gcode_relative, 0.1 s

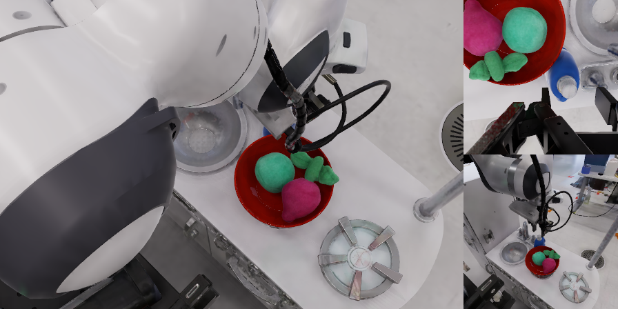R 655 25 157, -1 1 -100, 6 100 1, 51. Camera 322 -206 1036, 23 24 -94, 72 -69 0

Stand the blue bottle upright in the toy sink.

G91 G1 X0.0 Y0.0 Z0.0 A0.0 B0.0 C0.0 S51.1
